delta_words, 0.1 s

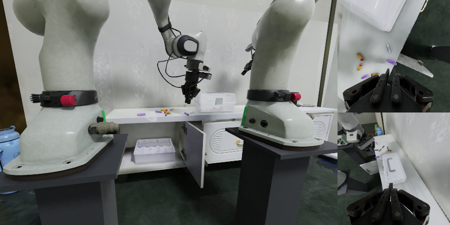R 504 -90 945, -61 79 8, 12 0 99, 0. L 112 84 790, -12 98 13, 58 18 -79, 16. Camera 498, 0 19 98, 100 0 0

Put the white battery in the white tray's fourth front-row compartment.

R right 0 close 1 L right 25 down 13 away 42 tipnear 5 ccw 11 tipright 6 open 1
